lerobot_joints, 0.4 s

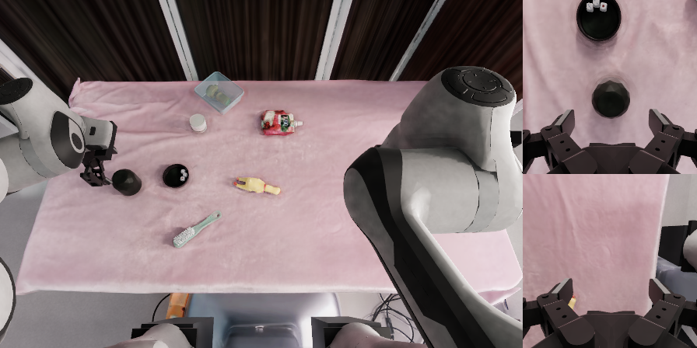R joints 1 -41 1 -155 1 112 45, 320 -238 300, -3 0 -100, -100 -3 3, 85. L joints 13 4 7 -139 -3 143 66, 467 410 147, 2 -2 -100, -100 -2 -2, 85. Camera 126 -18 869, 40 1 -92, 0 -100 -2
{"right_j1.pos": 0.8, "right_j2.pos": -40.8, "right_j3.pos": 1.1, "right_j4.pos": -154.5, "right_j5.pos": 0.9, "right_j6.pos": 112.0, "right_j7.pos": 44.7, "right_grip.pos": 100, "left_j1.pos": 12.6, "left_j2.pos": 3.6, "left_j3.pos": 6.8, "left_j4.pos": -138.5, "left_j5.pos": -3.4, "left_j6.pos": 142.6, "left_j7.pos": 65.6, "left_grip.pos": 100}

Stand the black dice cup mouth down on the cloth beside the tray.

{"right_j1.pos": 0.8, "right_j2.pos": -40.8, "right_j3.pos": 1.1, "right_j4.pos": -154.5, "right_j5.pos": 0.9, "right_j6.pos": 112.0, "right_j7.pos": 44.7, "right_grip.pos": 100, "left_j1.pos": 12.3, "left_j2.pos": -2.9, "left_j3.pos": 6.7, "left_j4.pos": -142.1, "left_j5.pos": 0.3, "left_j6.pos": 139.1, "left_j7.pos": 62.0, "left_grip.pos": 100}
